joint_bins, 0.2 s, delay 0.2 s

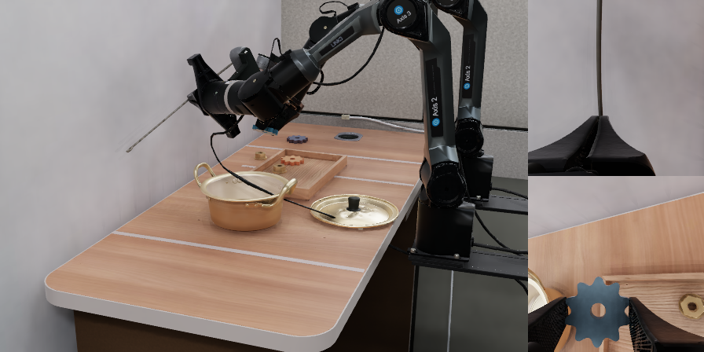R joints 2 95 -63 32 37 -6, 389 -31 130, 45 38 -81, -1 -90 -43, 52. L joints 15 100 -56 69 -54 17, 466 128 216, 84 -52 -15, -34 -29 -90, 3. Camera -157 1268 484, 37 -87 -31, -92 -39 0

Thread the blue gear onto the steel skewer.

117 124 128 159 142 114 30 128 128 128 128 128 128 0
